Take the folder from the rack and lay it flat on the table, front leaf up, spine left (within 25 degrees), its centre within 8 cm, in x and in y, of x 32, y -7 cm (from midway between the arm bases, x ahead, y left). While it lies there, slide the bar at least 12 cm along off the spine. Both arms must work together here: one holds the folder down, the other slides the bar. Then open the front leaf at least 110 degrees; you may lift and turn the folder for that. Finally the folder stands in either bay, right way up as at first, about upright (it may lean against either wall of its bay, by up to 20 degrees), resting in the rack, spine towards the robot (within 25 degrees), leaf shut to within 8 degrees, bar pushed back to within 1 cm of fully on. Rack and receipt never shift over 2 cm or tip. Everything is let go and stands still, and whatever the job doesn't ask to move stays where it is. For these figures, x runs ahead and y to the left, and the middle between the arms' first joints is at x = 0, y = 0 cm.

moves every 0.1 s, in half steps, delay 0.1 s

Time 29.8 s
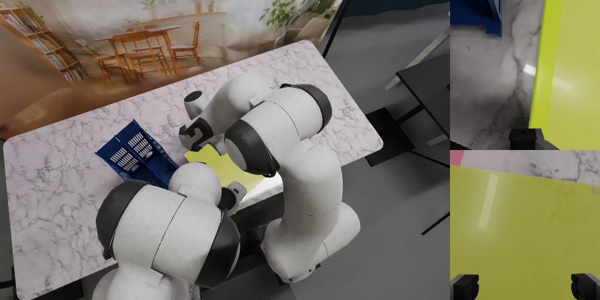C569 R488740345523592469556462427077e524601301 L500746282503600505566494575000e478596255

R509526499 L521512437495500502500
R509526499 L521512437495500502500e541506478
R509526499 L521512437493498501500
R509526499 L521512437493498501500
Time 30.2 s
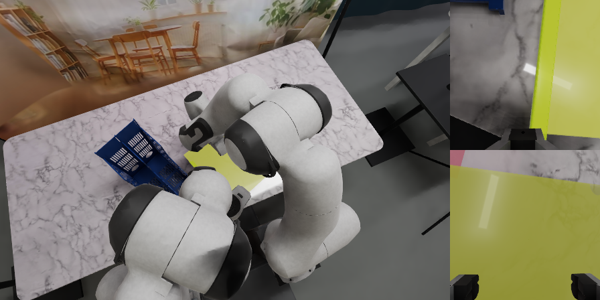C569 R488740345523592470556462426077e524601301 L504746277503600505567494574000e482596251

R509526499 L520510439493500501500
R509524499 L521498437492506503500
R510524497 L523488438491512505500
R510524497 L525472439491518507500
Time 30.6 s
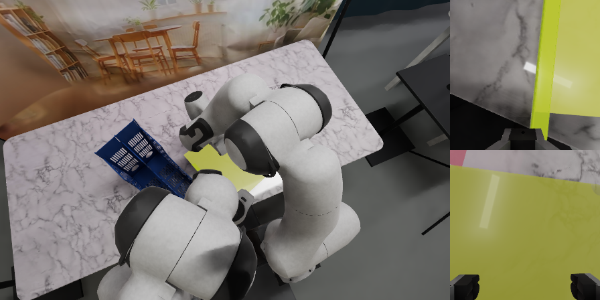C569 R488740345522593470557463427076e524601301 L507746274503600504568494573000e483596250

R510524497 L521456444493526508500
R510524497 L511450457495524507500
R510524497 L499446476500520506500
R510524497 L485454490501514507500
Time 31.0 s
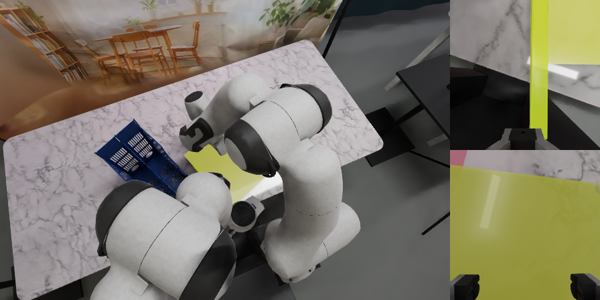C569 R488741345522593470557463427076e524601301 L513743267503600499575499566000e476593251

R510524497 L479464494504508506500
R510524497 L476472495504504506500
R510524497 L477478493502502505500
R510524497 L479480494502502505500
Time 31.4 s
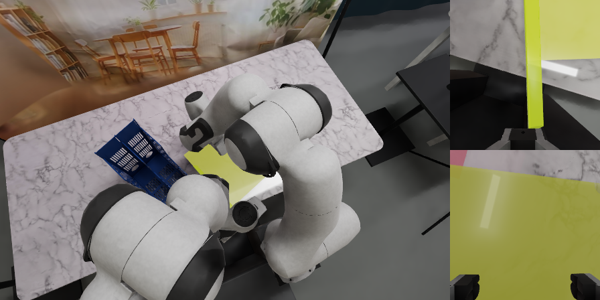C569 R488741345522593470557463427076e524601301 L514741266502600499577499564000e473591250

R510524497 L478480495502502505500
R510524497 L482480497504502506500
R510524497 L489482500
R510524497 L496486500
